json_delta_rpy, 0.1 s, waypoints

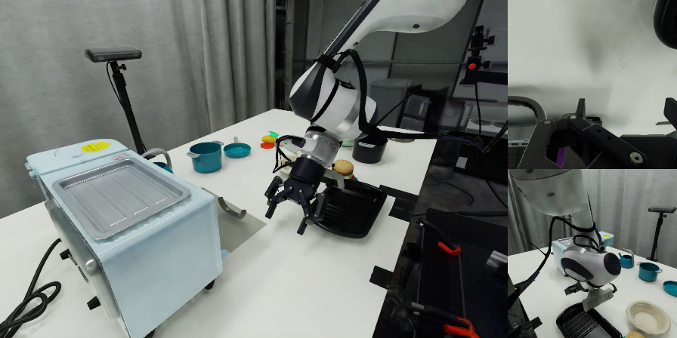R 486 88 38, 11 68 -72, -98 19 3, 88. Camera 289 507 431, 48 -74 -46, -85 -53 -3

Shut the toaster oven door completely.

{"arm": {"position": {"x": 12.4, "y": 8.3, "z": 1.1}, "rotation": {"roll": 0.5, "pitch": -2.0, "yaw": 0.5}}}
